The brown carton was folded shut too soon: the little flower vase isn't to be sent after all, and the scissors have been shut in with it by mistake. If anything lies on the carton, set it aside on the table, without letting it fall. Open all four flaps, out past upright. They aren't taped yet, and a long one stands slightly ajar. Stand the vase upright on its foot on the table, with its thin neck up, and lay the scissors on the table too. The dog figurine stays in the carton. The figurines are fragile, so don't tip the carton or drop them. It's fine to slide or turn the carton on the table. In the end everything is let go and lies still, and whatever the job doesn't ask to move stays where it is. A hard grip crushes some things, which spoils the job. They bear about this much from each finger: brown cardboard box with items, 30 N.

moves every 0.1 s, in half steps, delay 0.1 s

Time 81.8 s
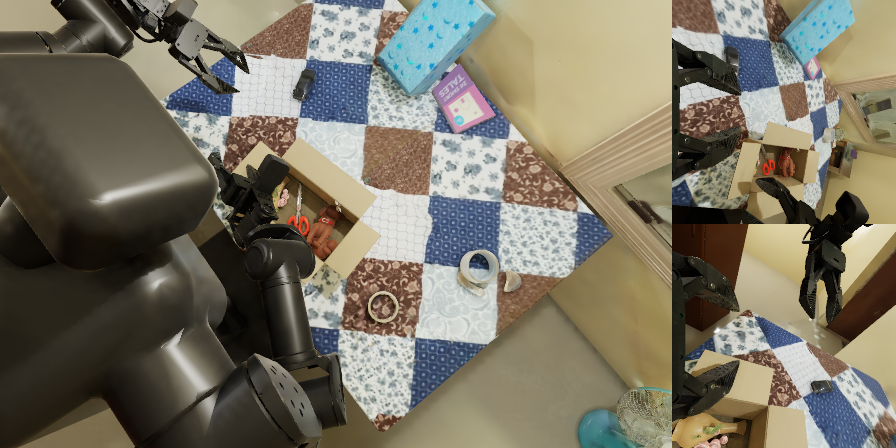C579 R435726336463555575571568485077e486667209 L445715376569567471462500408051e354649325

R523526481477490505500e577484540
R532528475473490502500e581478541
R543530468472492500500e581472539
R550528463472494500500e579466536
R561528461470496497500e577462536
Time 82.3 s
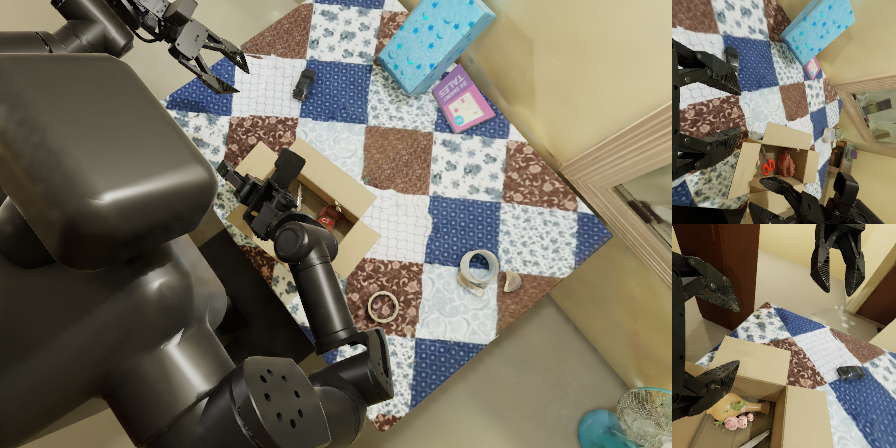C579 R440732328454568558568568474077e504662218 L445715376569567471462500408051e354649325

R569526460468496495500e572458533
R571520460470498495500e566456530
R570514464472500496500e559458525
R566512466477500494500e549460522
R559506475481500495500e540466516
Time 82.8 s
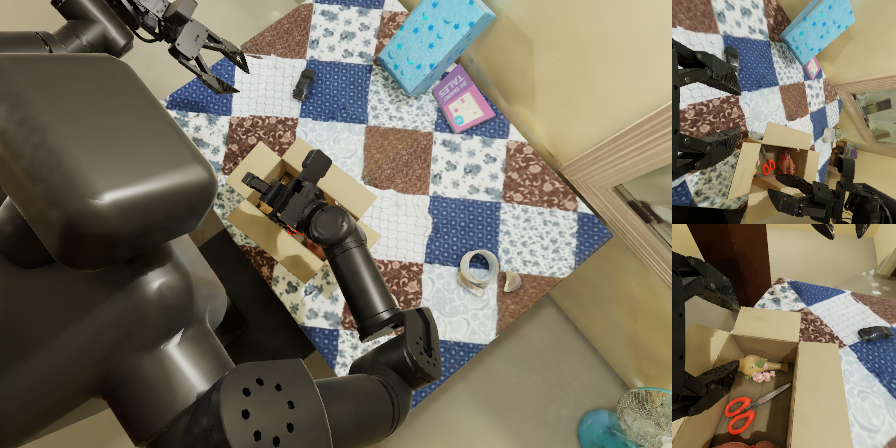C579 R453737318454581537569559458077e519653225 L445715376569567471462500408051e354649325

R546504479484502496500e529474510
R530502488492502497500e517482507
R515502494e510492503
R504500499
hold
